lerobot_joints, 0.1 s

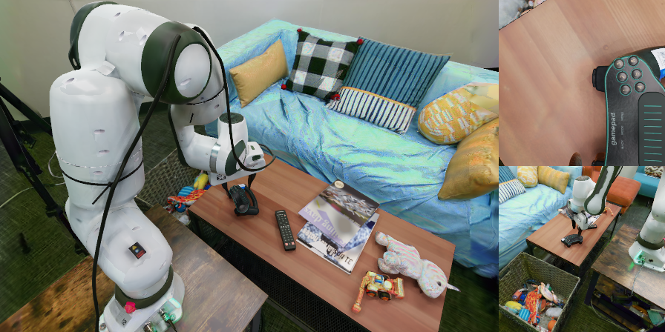R joints -3 13 10 -153 -13 169 5, 410 64 591, 0 0 -100, 87 -49 0, 79. Camera -38 -350 1382, 53 43 -73, 63 -78 0
{"j1.pos": -2.6, "j2.pos": 12.6, "j3.pos": 9.6, "j4.pos": -153.0, "j5.pos": -13.4, "j6.pos": 169.1, "j7.pos": 4.5, "grip.pos": 92}

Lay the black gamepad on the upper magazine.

{"j1.pos": 3.4, "j2.pos": 25.3, "j3.pos": 2.9, "j4.pos": -146.8, "j5.pos": -18.3, "j6.pos": 175.5, "j7.pos": 8.8, "grip.pos": 93}
